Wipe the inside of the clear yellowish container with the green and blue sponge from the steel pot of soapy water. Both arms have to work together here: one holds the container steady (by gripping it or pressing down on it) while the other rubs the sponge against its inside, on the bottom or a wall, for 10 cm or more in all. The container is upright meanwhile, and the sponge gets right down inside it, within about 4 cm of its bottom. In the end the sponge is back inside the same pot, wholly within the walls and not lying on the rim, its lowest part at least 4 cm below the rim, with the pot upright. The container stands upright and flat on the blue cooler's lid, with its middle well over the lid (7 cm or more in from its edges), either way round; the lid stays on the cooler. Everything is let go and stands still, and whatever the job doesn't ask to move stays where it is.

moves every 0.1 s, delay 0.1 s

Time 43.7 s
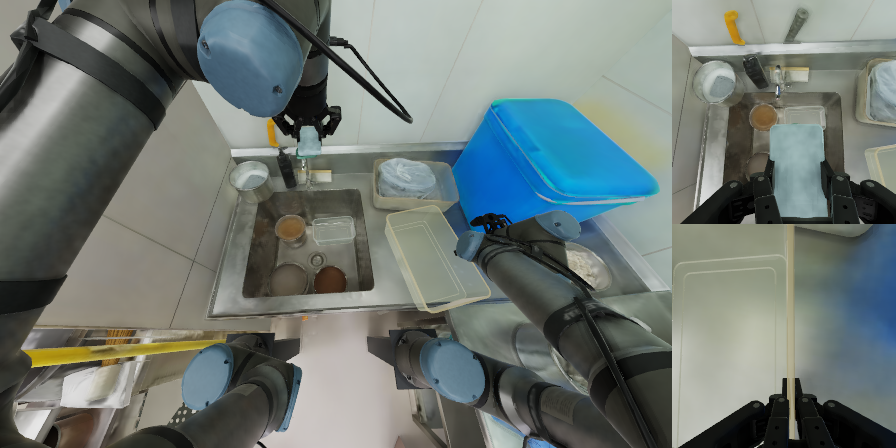C560 R615676321483597517596512525006 L481580356492595531599505509046

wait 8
L494506510500496500490
L476525536499486500490
L448553569499472500490
L417581594499460500490
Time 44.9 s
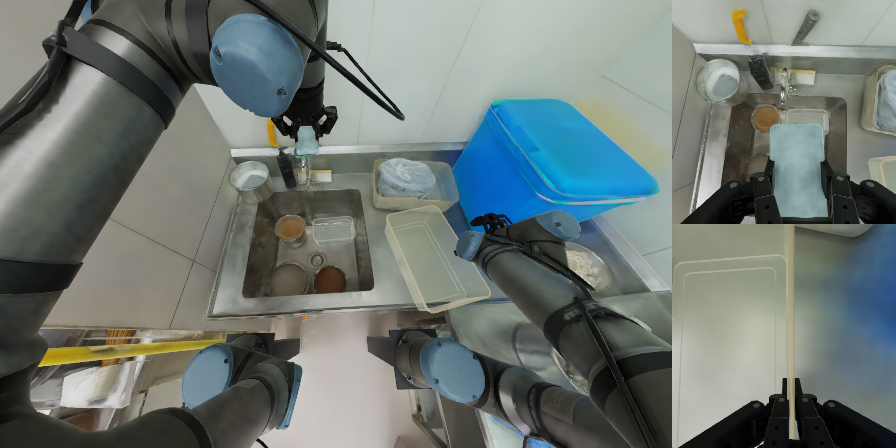C560 R615676321483597517596512525006 L473588368487595529597505524046

L438559564499472500490
L421571563499468501490
L400588562500462501490
L409578554500466501490
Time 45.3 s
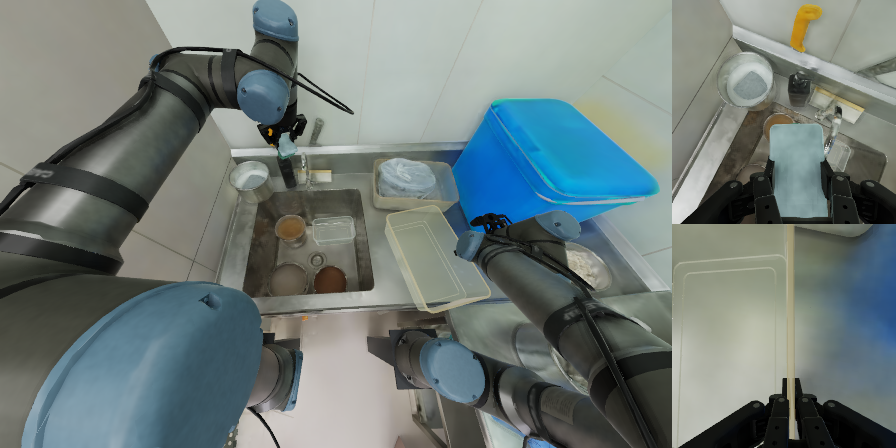C560 R615676321483597517596512525006 L449612390477595522581506558046

L410578537500468501490
L407580528500468502490
L417570523500472502490
L439553510500480502490
